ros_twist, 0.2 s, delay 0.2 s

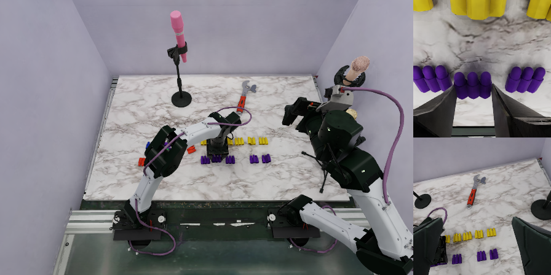R 242 -251 403, 99 -4 -15, -7 -98 -18, 87. L 262 -8 26, 9 2 -100, 3 -100 -2, 40. Camera -174 46 947, 51 -1 -86, -1 -100 0

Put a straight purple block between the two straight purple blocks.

right_twist: {linear: {x: 0.000, y: 0.000, z: 0.000}, angular: {x: 0.00, y: 0.00, z: 0.00}}
right_gripper: {position: 0.087}
left_twist: {linear: {x: -0.002, y: -0.002, z: -0.001}, angular: {x: 0.00, y: 0.00, z: 0.00}}
left_gripper: {position: 0.025}
